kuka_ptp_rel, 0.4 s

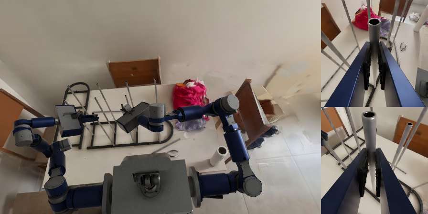R joints 21 100 24 -88 61 84 63, 375 118 448, 64 52 -56, 61 -79 -3, 8. L joints -143 -66 83 -131 -93 117 -9, 368 272 412, 34 -75 -57, -91 -41 0, 9. Camera -122 -44 1228, 54 -2 -84, -8 -100 -3

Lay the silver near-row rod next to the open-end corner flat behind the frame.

R: PTP_REL {A1 -7.56, A2 -2.11, A3 9.38, A4 16.53, A5 -7.85, A6 -12.68, A7 -17.14}
R: GRIP(0.0)
L: GRIP(0.0)
